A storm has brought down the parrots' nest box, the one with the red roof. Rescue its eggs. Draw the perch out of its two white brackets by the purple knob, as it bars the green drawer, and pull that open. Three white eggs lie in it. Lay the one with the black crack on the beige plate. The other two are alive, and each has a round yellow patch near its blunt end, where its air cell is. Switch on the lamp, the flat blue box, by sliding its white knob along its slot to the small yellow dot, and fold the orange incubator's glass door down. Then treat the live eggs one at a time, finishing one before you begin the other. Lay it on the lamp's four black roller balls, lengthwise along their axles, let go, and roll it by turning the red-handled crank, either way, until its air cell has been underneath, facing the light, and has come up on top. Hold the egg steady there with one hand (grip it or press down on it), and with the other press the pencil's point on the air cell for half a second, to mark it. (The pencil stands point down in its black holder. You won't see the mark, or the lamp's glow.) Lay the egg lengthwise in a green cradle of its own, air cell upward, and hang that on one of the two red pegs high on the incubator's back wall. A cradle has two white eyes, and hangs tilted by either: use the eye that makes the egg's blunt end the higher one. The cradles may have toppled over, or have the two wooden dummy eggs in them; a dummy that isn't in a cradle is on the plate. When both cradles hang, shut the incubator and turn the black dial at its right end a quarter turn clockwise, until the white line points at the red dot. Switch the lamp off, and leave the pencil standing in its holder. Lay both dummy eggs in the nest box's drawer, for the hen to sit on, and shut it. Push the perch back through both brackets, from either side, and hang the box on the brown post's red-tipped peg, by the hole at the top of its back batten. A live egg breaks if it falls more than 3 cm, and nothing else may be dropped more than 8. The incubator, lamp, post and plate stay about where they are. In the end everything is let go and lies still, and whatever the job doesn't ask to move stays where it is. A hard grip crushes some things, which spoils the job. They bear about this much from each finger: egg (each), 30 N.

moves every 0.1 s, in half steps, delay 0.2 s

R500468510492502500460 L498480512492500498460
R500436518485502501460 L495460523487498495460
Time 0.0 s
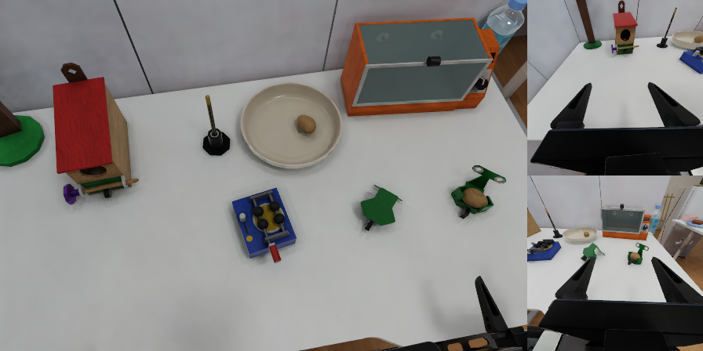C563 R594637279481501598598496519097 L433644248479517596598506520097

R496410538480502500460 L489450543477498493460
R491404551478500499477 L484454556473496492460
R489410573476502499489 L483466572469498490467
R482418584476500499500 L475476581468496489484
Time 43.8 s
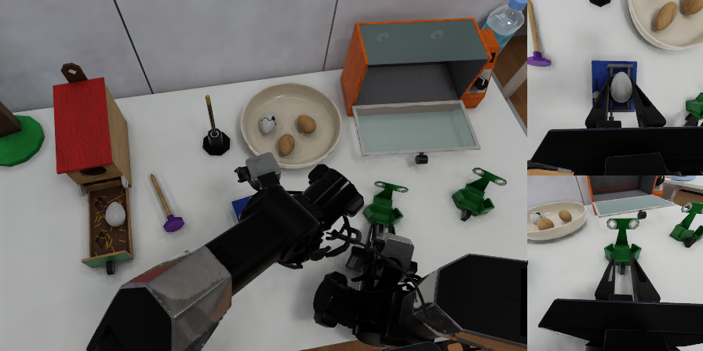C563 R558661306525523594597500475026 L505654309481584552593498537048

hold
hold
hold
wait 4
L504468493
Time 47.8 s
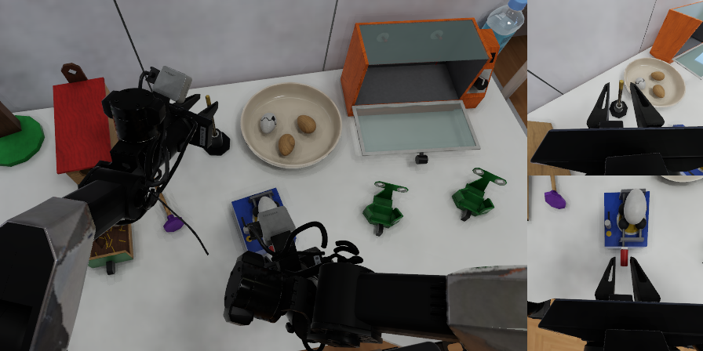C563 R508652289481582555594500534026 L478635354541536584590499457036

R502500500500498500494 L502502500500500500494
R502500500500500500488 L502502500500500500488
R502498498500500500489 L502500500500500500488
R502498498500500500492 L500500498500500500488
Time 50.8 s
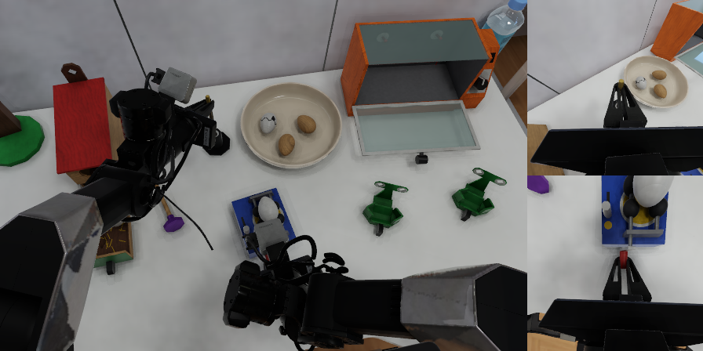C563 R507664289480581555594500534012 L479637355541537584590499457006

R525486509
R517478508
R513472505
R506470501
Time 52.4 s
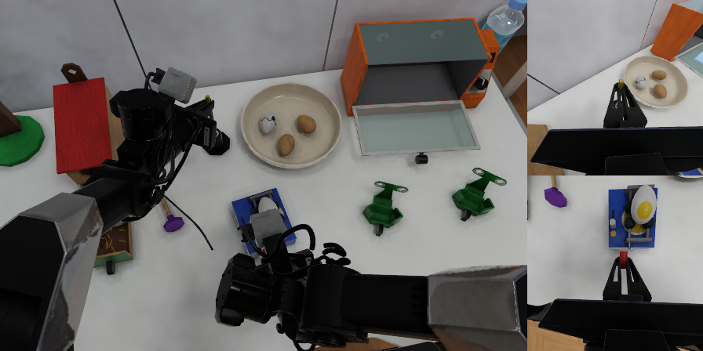C563 R505654288480582554594500534012 L479637355541537584590499457006

R498504498
R498504500
R498504498
R498504498
hold
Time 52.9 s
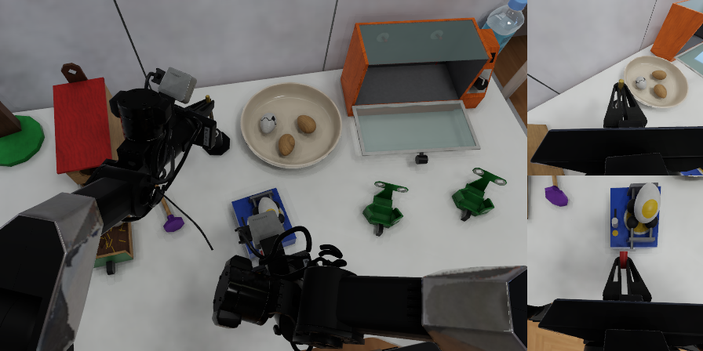C563 R505654288480582554594500534012 L479637355541537584590499457006

hold
hold
hold
R502500500500500500519 L500482500
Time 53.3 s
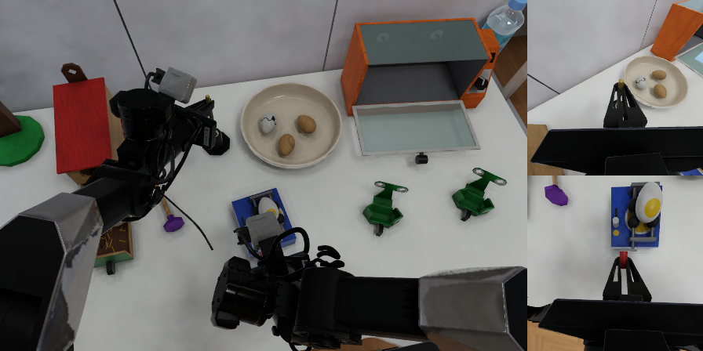C563 R504655288480582554594500534012 L479637355541537584590499457006

R502500500500500500519 L500464500
R502462492500500502512 L500450502
R506426483 L500442502
R501434533478498506520 L500434490504502501500
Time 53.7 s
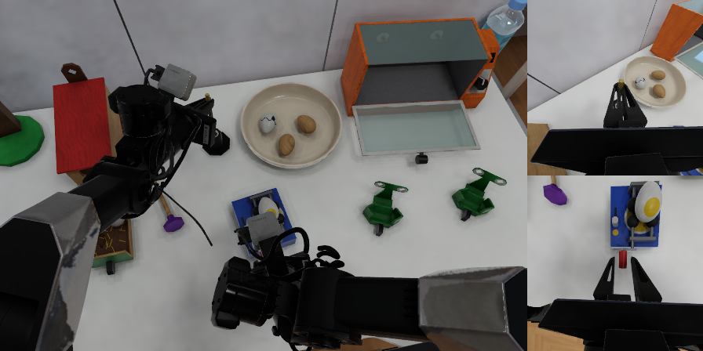C563 R505655287482582554594498534029 L479635355541538583590498457006

R500462588458498508520 L501424476505504503500
R510484619460508504511 L502438443511508506500
R509496604467508501500 L503456415517514508500
R502500568477504501500 L506476391518516512500
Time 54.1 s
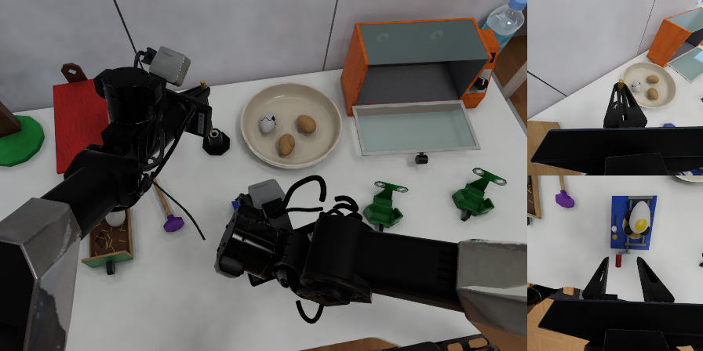C563 R506645294479591536593506537049 L478624352541537583590501456006

R500498549487504503500 L508480383520518514500
R501498527 L516476373524522513500
R501496515 L519476367525522515500
R501496506 L527482363527524518500
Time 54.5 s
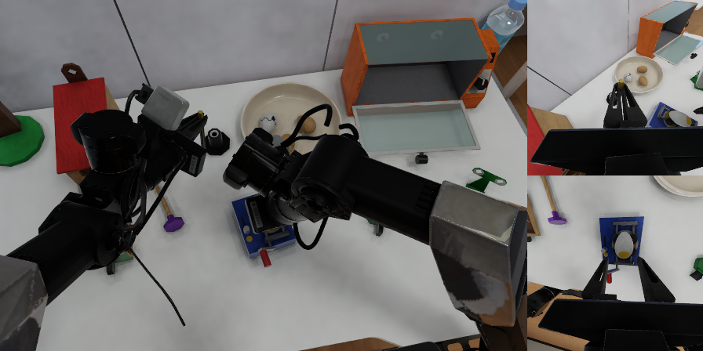C563 R507646305480596522594512533050 L480621333547532582583515447006

R499496504 L529482361529526518500
R499496504 L533488362529528518500
R501496504 L537492363531528519500
R501496504 L544498366530530521500
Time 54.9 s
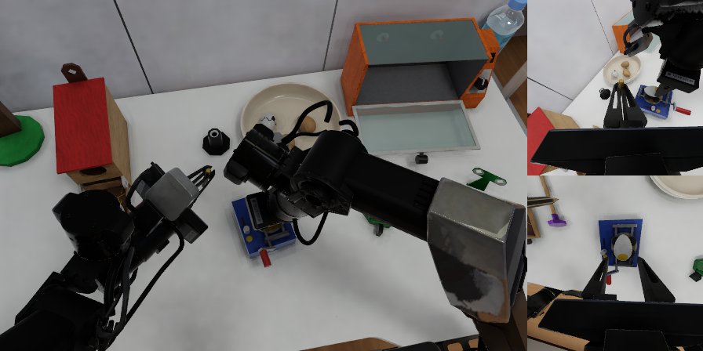C563 R507646306480596522594512533050 L485620308557525578570536438006

R501498504 L550502367532532521500
L561510374534534521500
L570520380534536523500
L577524434523530517500
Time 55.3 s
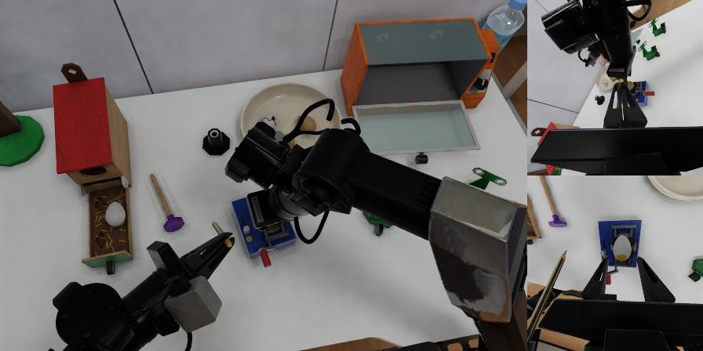C563 R507646306480595522594512533050 L494621283568518571549561438006

L579526486512520511500
L565528530502508509500
L559526543499504506500
L549518547
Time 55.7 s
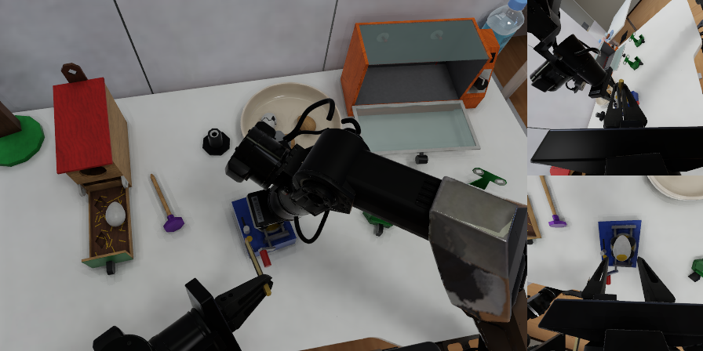C563 R507646306480596522594512533050 L507623274577514562533574442006

L546518544
L527516528
L511510515
L503504505
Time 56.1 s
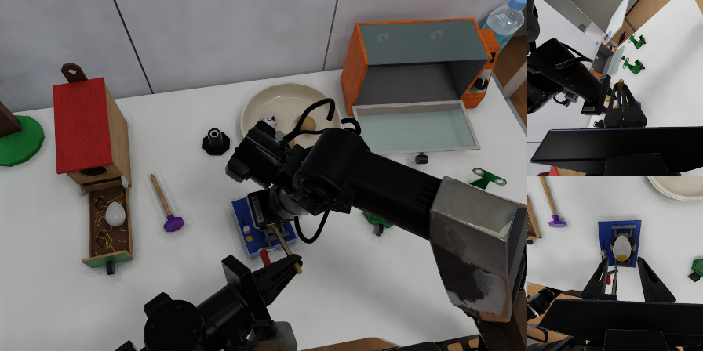C563 R507646306480596522594512533050 L516626281578515561532575442006

hold
hold
hold
hold
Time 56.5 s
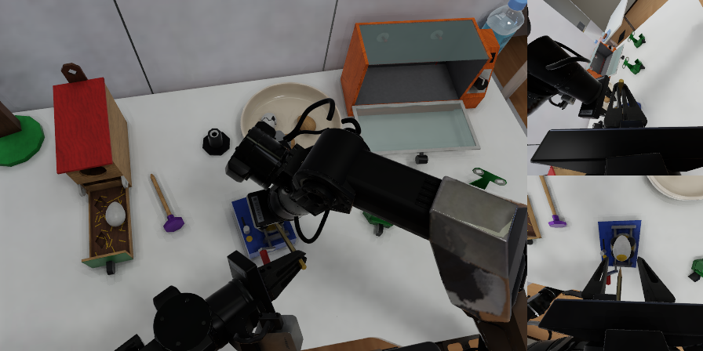C563 R507646306480596522594512533050 L517626282578515561531575441006

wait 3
R495512505495498497500
R490526510489496496500
R489542512487498493500
R492548511487498493500
R495528505493498496500
R499510504
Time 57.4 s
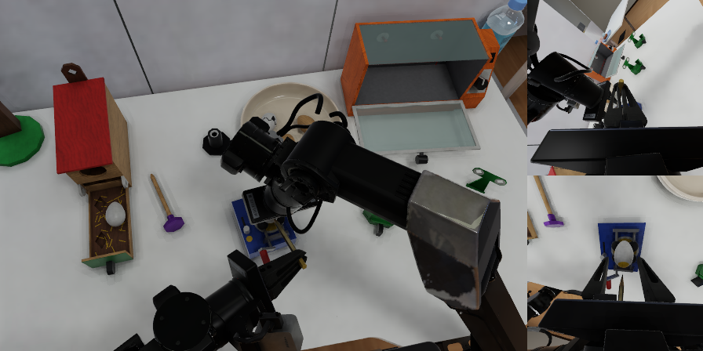C563 R505650308482597515593512534050 L517626282578515561531575442006

R500500500500500500494
R500496500500500500494
R500498500500500500488
R500498500500500500488
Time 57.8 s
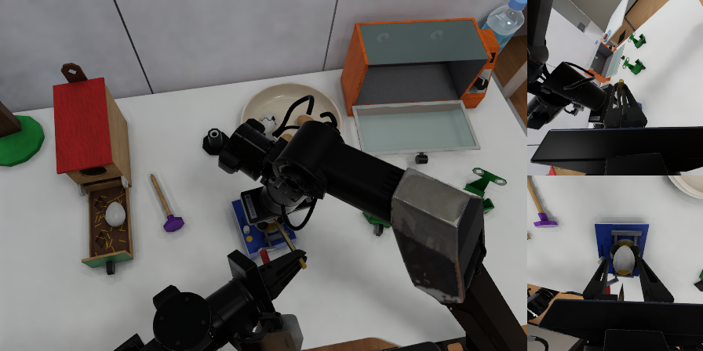C563 R505653308483598513593512535046 L517626282578515561531575442006

R500500500500500500488
R500502500500500500490
R500500498500500500492
R500500500500500500494
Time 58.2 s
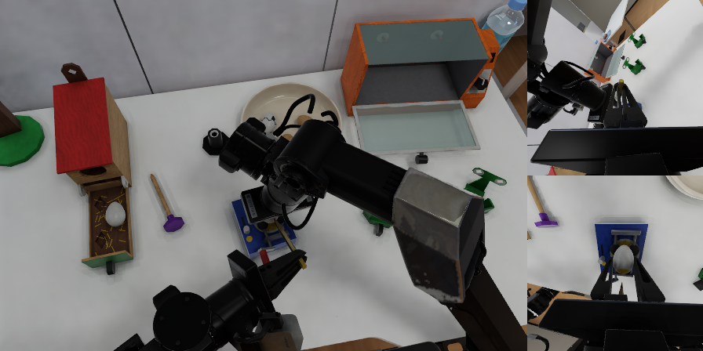C563 R505653308483598513593512535034 L517626282578515561531575442006

R500500500500500500494
R500500500500500500504
hold
hold
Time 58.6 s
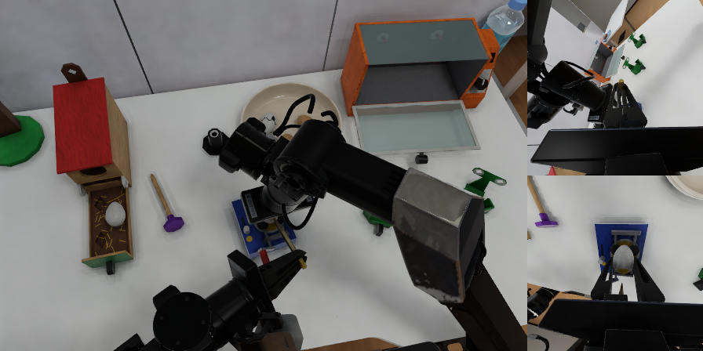C563 R505653308483598513593512535033 L517626282578515561531575442006

hold
L497506504500500500507
L496510507
L494516509
L494518507
L494518507
L496514507
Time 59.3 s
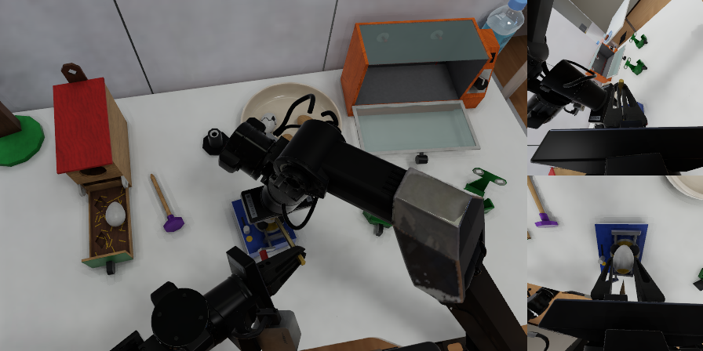C563 R505653308483598513593512535033 L517627283578514561532575442007

L496516507
L497512504
L498510502
L498508500
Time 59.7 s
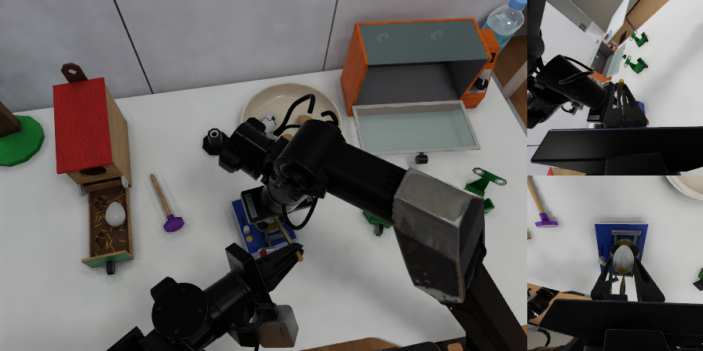C563 R505653308483598513593512535033 L516628285578514561532575442007

L498508500
L498508500
L498508500
L498506500
hold
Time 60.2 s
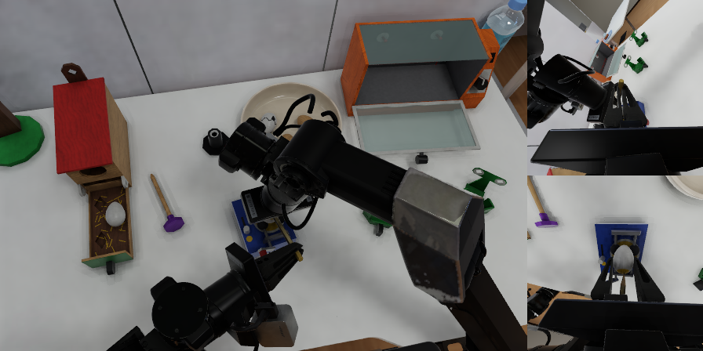C563 R505653308483598513593512535033 L516628285578514561532575442007

hold
hold
L500506502
L499508504
L499506504
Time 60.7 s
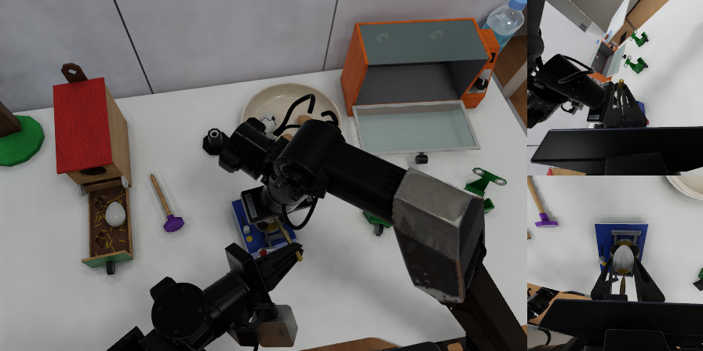C563 R505653308483598513593512535033 L516628285578513561532575442007

L498506502
L498506502
L498506502
L498506502
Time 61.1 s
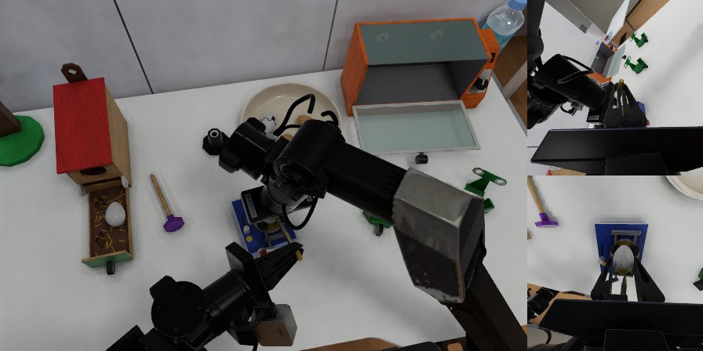C563 R505653308483598513593512535033 L516628285579513561532575442007

L498506502
L500506502
hold
hold
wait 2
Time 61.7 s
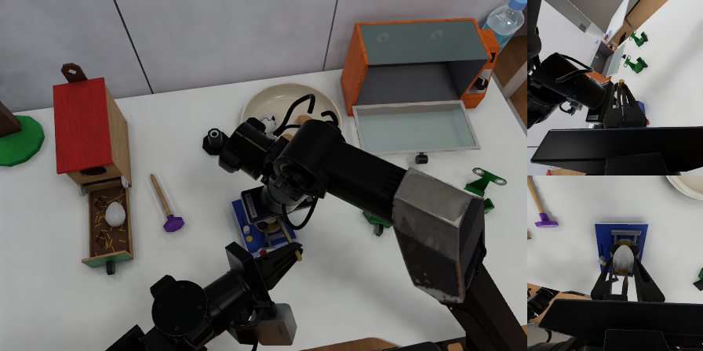C563 R505653308483598513593512535033 L516629285578514561532575442007

L495486474500500502504
L490474449
L453470431
L421466426504504493500
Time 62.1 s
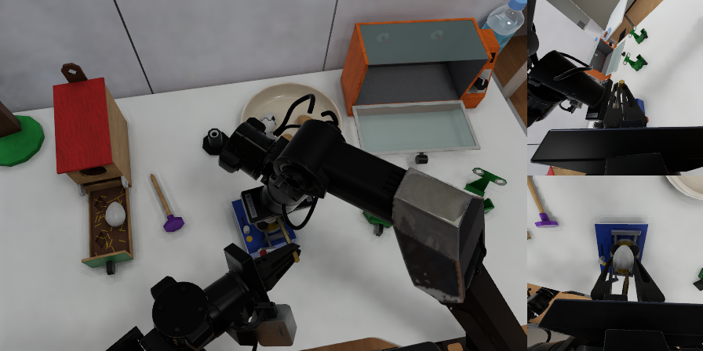C563 R505653308483598513593512535033 L515630284577517562530576442006

R503470496493500515500 L407448477496492481500
R505440495488500528500 L407436526487480473500
R552442505498480520500 L421434577482470468500
R593462513507458508500 L435438607480468467500
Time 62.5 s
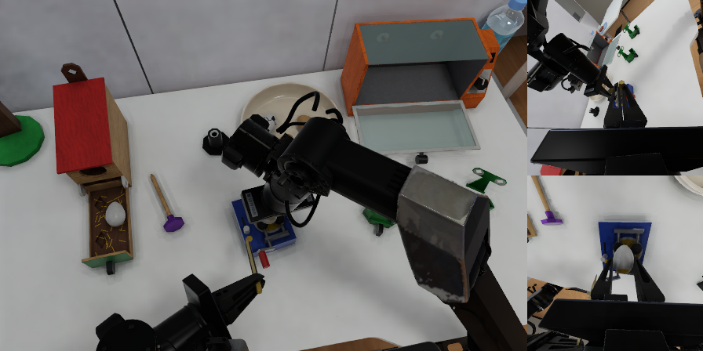C563 R505650307477597508592519534033 L501629276575521563534569436006

R627494510506450493500 L446454624479468471500
R634510514508446489500 L453466629477468475500
R636524512508444489500 L461474631475472474500
R636530512508446489500 L464474633477474475500
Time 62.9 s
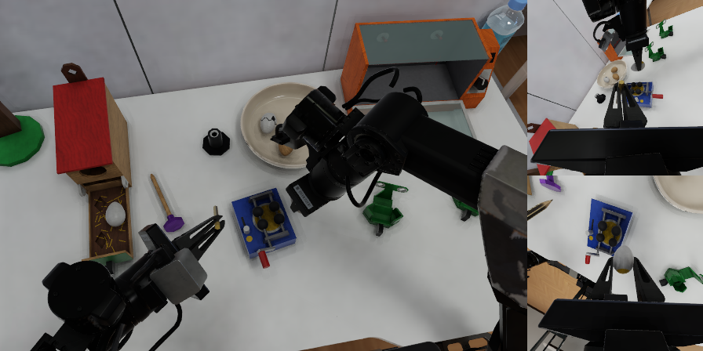C563 R522644309471596503574521564033 L488620295564519575561547436006

R631534511508450489500 L466480634478474477500
R622538511508452491500 L470484635478474477500
R596538508504464493500 L475488628480478479500
R574534505503476495500 L481492623481480482500
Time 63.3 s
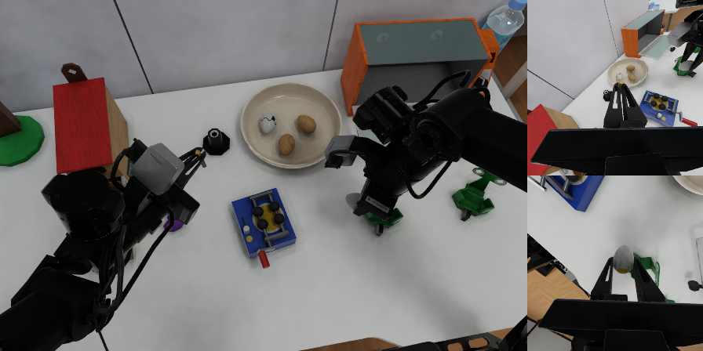C563 R547651311478597498539510591033 L480617320552524582579523443006

R538518502503488496500 L489496614485482483500
R516506499 L494498609487486485500
L505516577494492491500
L515532548499498496500
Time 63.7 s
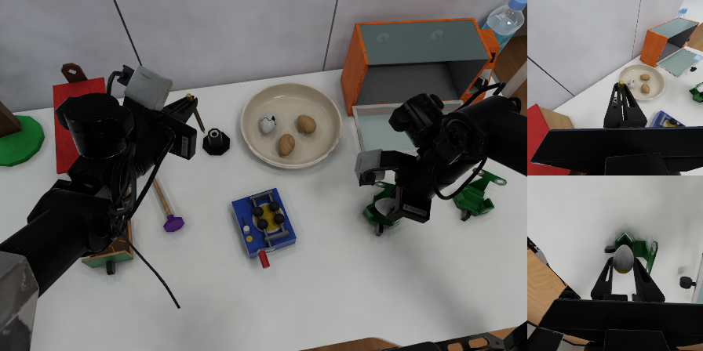C563 R559656312481598497525508597033 L476617342543531585589504454006

L522540523
L521536517
L517514508
L516498501
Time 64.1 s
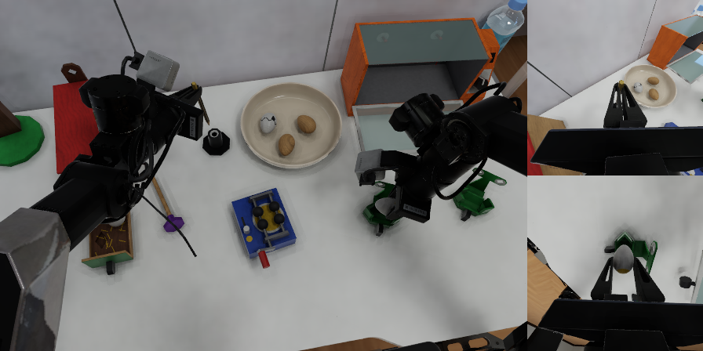C563 R559656312481598497525508597033 L476626352540534585591500458006

L512484500
L510480500507502497500
L510480500507502497500
L511480498506502499500
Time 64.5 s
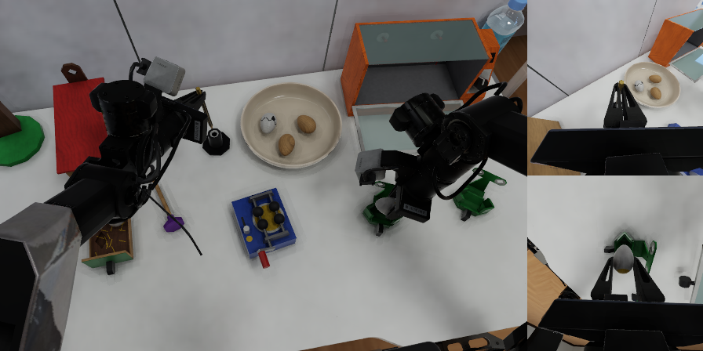C563 R560656312481598497525507597033 L477628352540534585591500457006

L509486498
L504488499
L502492500
hold
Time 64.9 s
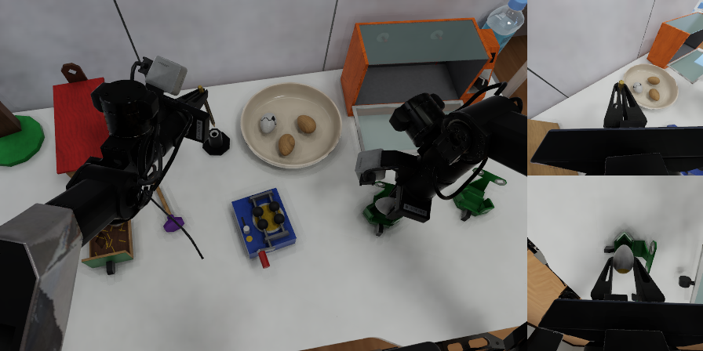C563 R560656312481598497525507597033 L478626352541533585590500457006

hold
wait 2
R498516500 L500512500491500504500
R496532497498500502500 L500522502482500507500
R499528494 L502514502487500503500
